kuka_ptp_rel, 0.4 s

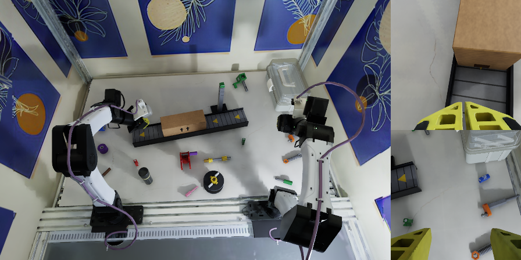R joints -18 54 55 -47 -9 -8, 269 -368 225, 67 -8 -74, -12 -99 0, 51. L joints 0 100 65 -33 36 65, 381 204 100, 29 -60 -75, -93 -34 -10, 0. Camera -196 -23 941, 53 1 -85, -3 -100 -3

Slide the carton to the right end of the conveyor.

R: PTP_REL {A1 -0.08, A2 0.00, A3 0.09, A4 -0.18, A5 0.03, A6 -0.13}
R: GRIP(50.1)
L: PTP_REL {A1 -1.22, A2 3.36, A3 5.85, A4 -6.98, A5 -0.52, A6 5.15}
